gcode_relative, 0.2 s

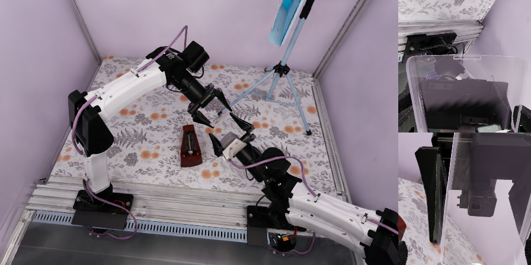R 201 -85 267, 73 67 12, 45 -61 65, 84. L 226 -74 281, -33 -75 -57, 46 -65 60, 69. Camera -182 -34 840, 53 3 -85, 9 -100 2

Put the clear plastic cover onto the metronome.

T1 G91 G1 X0.5 Y-0.4 Z0.2 A0.0 B0.0 C0.0 S84.9
T2 G91 G1 X0.0 Y0.0 Z0.0 A0.0 B0.0 C0.0 S59.0
